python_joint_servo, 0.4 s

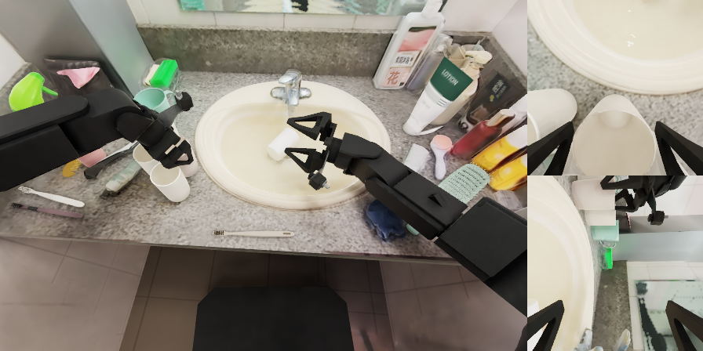R joints -23 27 46 -79 54 -9 -33, 564 -37 100, 39 92 -3, 3 2 100, 99. L joints 49 -51 -71 95 63 -5 -58, 548 227 80, 23 -25 -94, -74 -68 0, 80. Torso joints 42. Base. Camera 217 27 528, 50 0 -87, -1 -100 -1
right.servo_j([-0.397, 0.475, 0.808, -1.378, 0.943, -0.160, -0.578])
right.gripper.move(0.099)
left.servo_j([0.858, -0.893, -1.248, 1.659, 1.096, -0.085, -1.019])
left.gripper.move(0.080)
torso.move(0.042)
base.move(0.000, 0.000, 0.000)

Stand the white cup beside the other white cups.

right.gripper.move(0.100)
left.servo_j([0.862, -0.884, -1.247, 1.659, 1.098, -0.085, -1.046])
left.gripper.move(0.084)
